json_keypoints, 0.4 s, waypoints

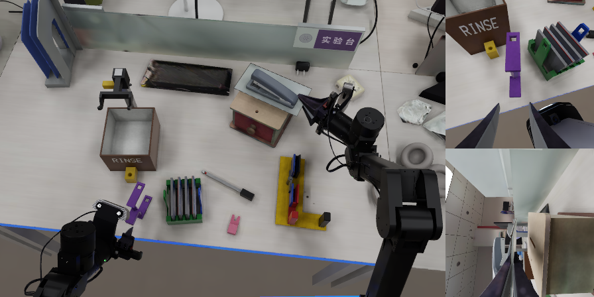R 540 -203 152, 71 70 -3, -4 0 -100, 3. L 226 241 85, 66 -24 -72, -35 -94 -1, 41. Camera 1 0 953, 44 0 -90, -1 -100 -1
{"right": {"points": [454.7, -287.2, 155.8, 540.4, -202.9, 163.2, 539.5, -203.0, 140.7]}, "left": {"points": [147.6, 269.9, 170.5, 215.4, 212.2, 84.4, 237.0, 269.4, 84.9]}}

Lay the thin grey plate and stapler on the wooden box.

{"right": {"points": [457.2, -289.4, 133.6, 542.9, -205.4, 143.3, 542.8, -205.3, 123.3]}, "left": {"points": [147.6, 269.8, 170.4, 215.3, 212.0, 84.2, 237.0, 269.5, 84.7]}}
